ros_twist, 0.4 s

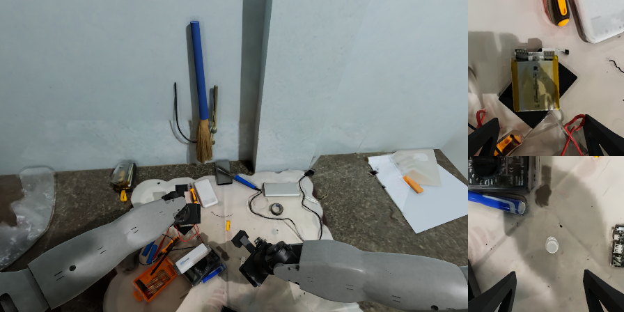R 413 6 95, 26 31 -91, 76 -65 -1, 61. L 579 234 77, 33 3 -94, 9 -100 0, 74. Base. Camera 159 60 850, 69 0 -72, 0 -100 0

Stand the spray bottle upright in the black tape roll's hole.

right_twist: {linear: {x: -0.010, y: -0.002, z: -0.008}, angular: {x: -0.01, y: 0.02, z: 0.00}}
right_gripper: {position: 0.061}
left_twist: {linear: {x: 0.027, y: 0.021, z: 0.005}, angular: {x: 0.02, y: -0.04, z: 0.03}}
left_gripper: {position: 0.074}
cmd_vel: {linear: {x: 0.000, y: 0.000}, angular: {z: 0.000}}
